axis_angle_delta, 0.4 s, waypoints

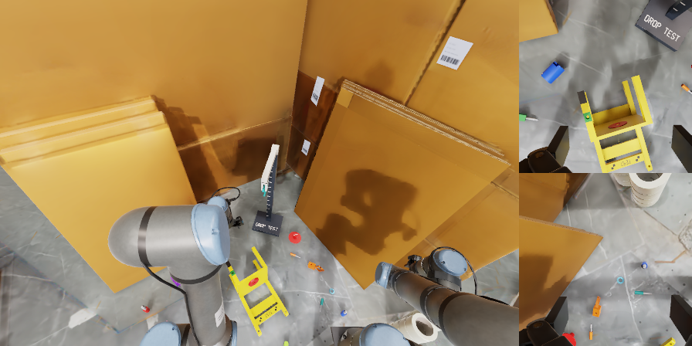R 246 -579 633, 17 -15 -97, -92 32 -21, 88. L 484 184 596, 22 -6 -97, 28 -95 12, 87. Camera -73 52 1576, 70 -1 -72, 0 -100 2

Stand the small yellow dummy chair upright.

right position: -4.0 -6.0 -11.0; rotation: 0.19 0.03 -0.98 30.5; gripper: 7.2
left position: -3.0 -6.0 -12.0; rotation: 0.27 0.59 0.76 3.8
